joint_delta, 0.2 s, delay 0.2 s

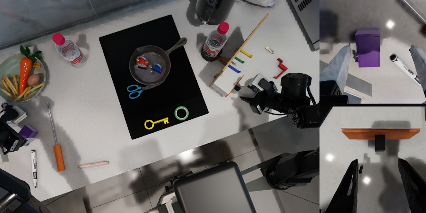R joints -20 89 -15 -31 32 -37, 280 -335 77, 57 32 -76, 48 -88 0, 42. L joints 21 133 -130 68 -18 78, 445 442 89, 10 -18 -98, -86 -51 1, 69. Camera 230 24 906, 15 -6 -99, -38 -93 0

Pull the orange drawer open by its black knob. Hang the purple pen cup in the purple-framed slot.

R571586492396446555495 L500558499444507490501
